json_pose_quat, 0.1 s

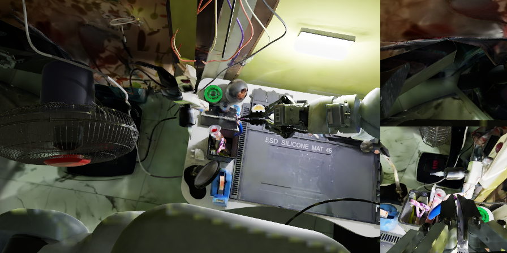R 337 -45 207, -5 81 -58, 94 23 25, 5. L 424 564 161, 50 -30 -82, -51 -86 0, 101. Camera 107 36 974, 23 5 -97, 21 -98 0
{"right": {"position": [0.337, -0.045, 0.207], "rotation": [0.279, -0.503, -0.734, -0.361], "gripper": 0.005}, "left": {"position": [0.424, 0.564, 0.161], "rotation": [0.081, 0.920, -0.250, 0.292], "gripper": 0.101}}

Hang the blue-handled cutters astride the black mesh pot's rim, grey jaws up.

{"right": {"position": [0.333, -0.041, 0.206], "rotation": [0.295, -0.519, -0.722, -0.349], "gripper": 0.000}}
